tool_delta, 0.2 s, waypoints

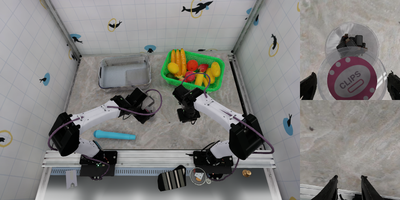R 147 868 355, 0 100 -1, 98 0 17, 27. L -82 865 403, 31 91 27, 67 0 -75, 83. Camera 971, -5 87 49, 100 5 0

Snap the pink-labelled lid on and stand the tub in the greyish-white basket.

R500500500500500500501 L522499512500500500485
